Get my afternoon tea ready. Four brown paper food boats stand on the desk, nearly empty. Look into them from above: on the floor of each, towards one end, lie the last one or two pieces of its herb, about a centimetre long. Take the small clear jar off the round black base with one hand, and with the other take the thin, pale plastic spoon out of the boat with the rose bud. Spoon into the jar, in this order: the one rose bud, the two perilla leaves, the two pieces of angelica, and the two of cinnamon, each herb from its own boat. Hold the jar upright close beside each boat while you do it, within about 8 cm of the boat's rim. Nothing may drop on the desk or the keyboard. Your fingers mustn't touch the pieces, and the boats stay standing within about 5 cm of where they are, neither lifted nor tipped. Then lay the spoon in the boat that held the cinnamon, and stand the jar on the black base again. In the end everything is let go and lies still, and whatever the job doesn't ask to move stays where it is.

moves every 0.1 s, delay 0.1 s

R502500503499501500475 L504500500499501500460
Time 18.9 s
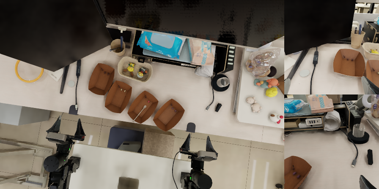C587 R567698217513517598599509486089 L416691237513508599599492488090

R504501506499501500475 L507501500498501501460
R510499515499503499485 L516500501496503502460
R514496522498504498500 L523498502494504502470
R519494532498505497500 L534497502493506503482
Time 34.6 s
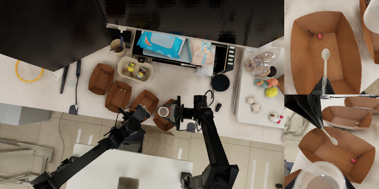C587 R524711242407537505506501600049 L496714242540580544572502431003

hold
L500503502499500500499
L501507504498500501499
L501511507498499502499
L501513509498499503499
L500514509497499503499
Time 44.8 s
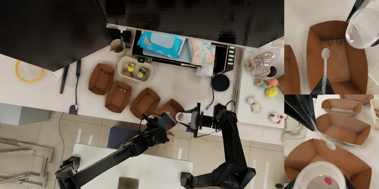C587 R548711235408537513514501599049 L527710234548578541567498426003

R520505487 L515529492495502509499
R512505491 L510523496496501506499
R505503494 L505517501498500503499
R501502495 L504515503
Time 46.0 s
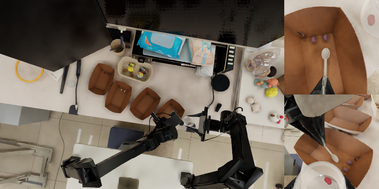C587 R556712231408537513514501599049 L534722232541584535564501423003

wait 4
L501502500
L503504501499500501499
L505506503
L506506504
L506505506
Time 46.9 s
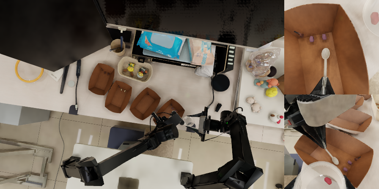C587 R556712230408537513514501599049 L534725233539585534564501423003

L506504506
L506502506
L506501506
L505501507
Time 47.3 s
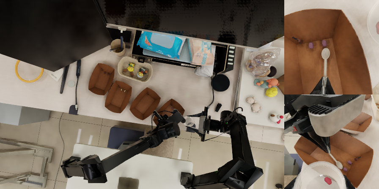C587 R556712230408537513514501599049 L537726235540585535565501424003

L505501507
L505501507
L505501506
L503501504501500500499
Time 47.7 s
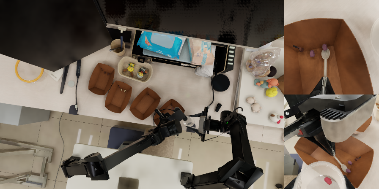C587 R556712230408537513514501599049 L539726237540585535565501424003

L502501503502500498499
L501501503504500495499
L500501502506500493499
L500500502507500493499
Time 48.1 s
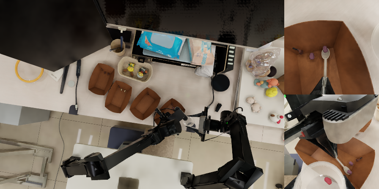C587 R556712230408537513514501599049 L540727238543582537565500424003

L501500503507500493499
L502499504508500491499
L502497504509499490499
L502496504509499490499
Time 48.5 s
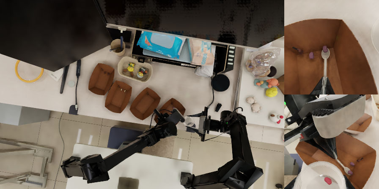C587 R556712230408537513514501599049 L540728238551575543564500423003

L503494505509499490499
L503492505510500489499
L503489505510500488499
L503482503512499486499
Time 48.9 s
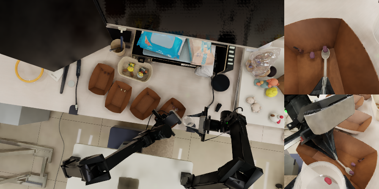C587 R556712230408537513514501599049 L539730239558565549564501423003

L504476503513499484499
L504471502513499484499
L503470502512499485499
L501466501509499489499
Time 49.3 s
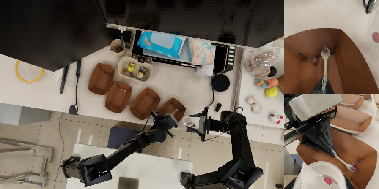C587 R556712230408537513514501599049 L539726238566549556564501423003

L501462500506500492499
L500463499504500495499
L499469499502499497499
L498481499
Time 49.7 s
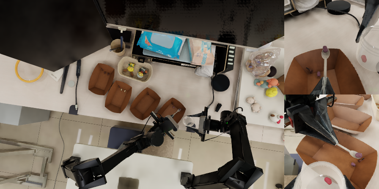C587 R556712230408537513514501599049 L540715238570540559564500423003

L498488499
L499491500
L500492501
L501493501
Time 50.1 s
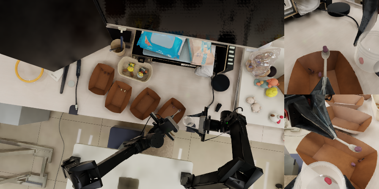C587 R556712230408537513514501599049 L539712238570541559564501423003

L501493501
L501493501
L501493501
L501493501
L501494501
L501496501
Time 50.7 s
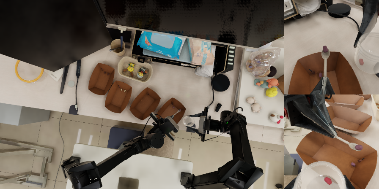C587 R556712230408537513514501599049 L539711238569540559565501424003

L500498501
hold
hold
hold
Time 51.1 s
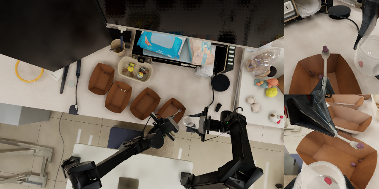C587 R556712230408537513514501599049 L539711238570540560565501424003

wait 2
L502499497
L505498493
L512495484
L517493477
L520493473
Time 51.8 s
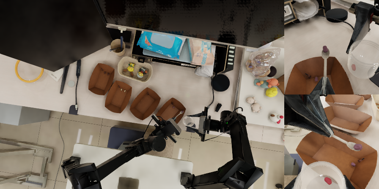C587 R556712230408537513514501599049 L542708235570538560565501424003

L519496472
L516500476499500502499
L513502479498499501499
L508504488492496497499
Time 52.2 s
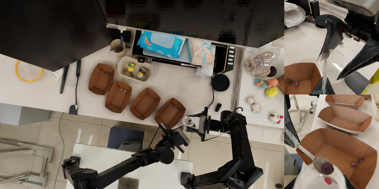C587 R556712230408537513514501599049 L550703225571537559564500423003

L505506493486493494499
L503507496476489486499
L503508496469485480499
L504508495463482473499
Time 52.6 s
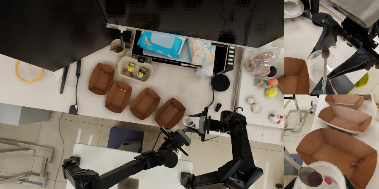C587 R556712230408537513514501599049 L552702222571539559570477432003

L505507494461480469499
L505504496458479467499
L506500497456479467499
L505498499461481470499
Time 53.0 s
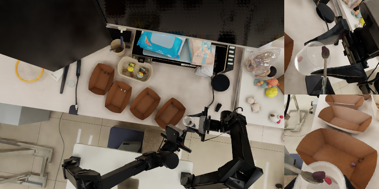C587 R556712230408537513514501599049 L554702221571539559562427473003

L503502498466483474499
L502505498476487483499
L502505498484490489499
L499506500495498499499
